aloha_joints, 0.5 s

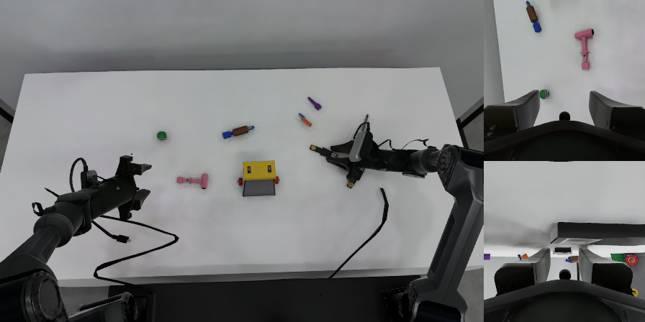R joints -22 148 -70 -92 -60 21, 422 -215 13, 34 81 -49, -92 39 1, 32. L joints 14 83 -28 -75 27 4, 296 286 170, 55 -32 -78, -79 11 -60, 58. Camera 20 38 954, 38 2 -93, -1 -100 -2
[0.245, 1.455, -0.491, -1.311, 0.477, 0.076, 0.58, -0.379, 2.586, -1.228, -1.597, -1.041, 0.366, 0.32]

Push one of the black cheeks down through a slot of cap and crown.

[0.245, 1.455, -0.491, -1.311, 0.477, 0.076, 0.59, -0.373, 2.585, -1.231, -1.590, -1.020, 0.372, 0.00]
